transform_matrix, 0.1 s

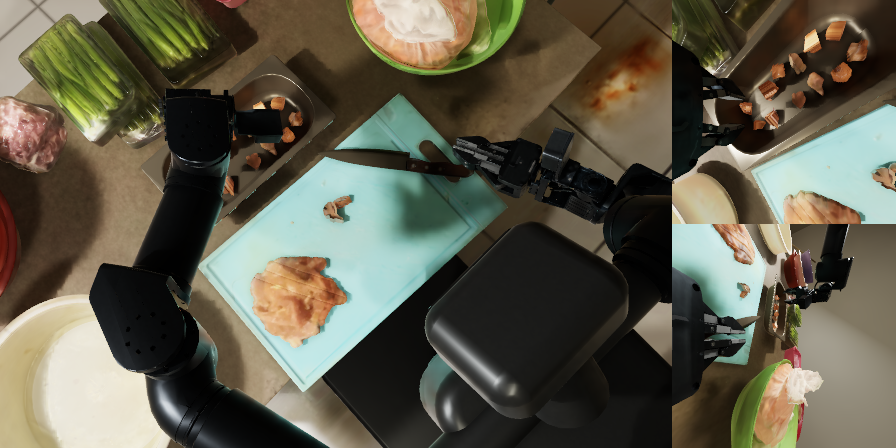R 253 -234 132, 90 32 -28, 32 -95 -6, 8. L 555 115 88, 5 27 -96, -82 57 11, 40. Camera 206 108 1012, 11 -11 -99, -68 -73 0
right matrix: 0.288 0.318 0.904 0.253 0.032 -0.946 0.322 -0.234 0.957 -0.064 -0.282 0.132; gripper: 0.008
left matrix: -0.574 -0.817 0.052 0.555 -0.780 0.565 0.268 0.115 -0.249 0.114 -0.962 0.088; gripper: 0.040

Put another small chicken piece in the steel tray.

right matrix: 0.288 0.319 0.903 0.252 0.033 -0.946 0.324 -0.234 0.957 -0.064 -0.283 0.132; gripper: 0.009
left matrix: -0.570 -0.821 0.043 0.531 -0.792 0.563 0.236 0.096 -0.218 0.100 -0.971 0.097
